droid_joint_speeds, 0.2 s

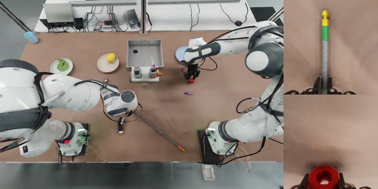R joints 13 29 4 -119 -1 117 3, 407 -396 21, -51 -15 -85, 29 -96 0, 43. L joints -74 18 2 -144 -1 163 -123, 152 93 18, 0 0 -100, 79 -61 0, 9. Camera -54 20 937, 35 1 -94, -1 -100 -1

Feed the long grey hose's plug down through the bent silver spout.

[0.00, 0.02, 0.00, 0.01, 0.01, 0.00, -0.01, 0.97, 0.05, -0.38, -0.02, -0.06, -0.04, -0.32, 0.14, 1.00]
